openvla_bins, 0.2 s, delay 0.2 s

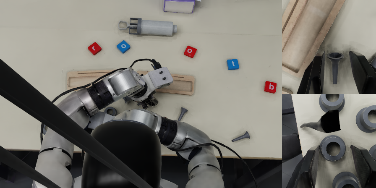R -114 109 976, -51 23 83, 22 -90 38, 43. L 34 11 1020, 40 25 88, 38 83 -40, 33. Camera 955, 0 -40 -91

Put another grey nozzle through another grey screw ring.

128 128 128 128 128 128 132 128 128 128 128 128 128 102
